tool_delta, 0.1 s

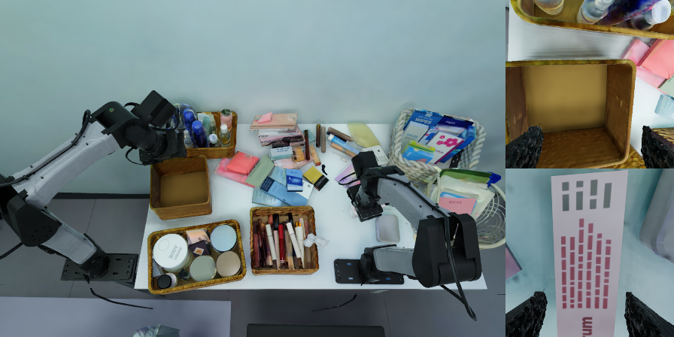R 359 924 339, 15 99 4, 27 0 -96, 61. L -214 751 430, 20 95 22, 96 -23 13, 73. Camera 950, 1 89 46, 100 -2 0

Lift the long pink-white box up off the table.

R502499511501502501501 L500500500500500500499
